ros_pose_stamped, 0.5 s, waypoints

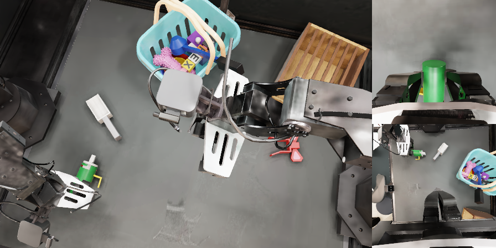R 7 -8 250, 0 50 -86, 100 0 0, 0. L -138 238 21, 0 0 -100, 7 100 0, 38. Camera -115 -29 700, 28 8 -96, 24 -97 -1
right_pose: {position: {x: 0.0067, y: -0.0081, z: 0.2502}, orientation: {x: -0.681, y: -0.684, z: -0.186, w: 0.184}}
right_gripper: {position: 0.0000}
left_pose: {position: {x: -0.1380, y: 0.2383, z: 0.0214}, orientation: {x: 0.036, y: 0.999, z: 0.000, w: 0.001}}
left_gripper: {position: 0.0382}

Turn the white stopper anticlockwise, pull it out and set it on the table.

right_pose: {position: {x: -0.0136, y: 0.0125, z: 0.2197}, orientation: {x: -0.718, y: -0.592, z: -0.080, w: 0.357}}
right_gripper: {position: 0.0300}
left_pose: {position: {x: -0.1359, y: 0.2400, z: 0.0572}, orientation: {x: -0.030, y: 0.999, z: 0.014, w: -0.006}}
left_gripper: {position: 0.0000}
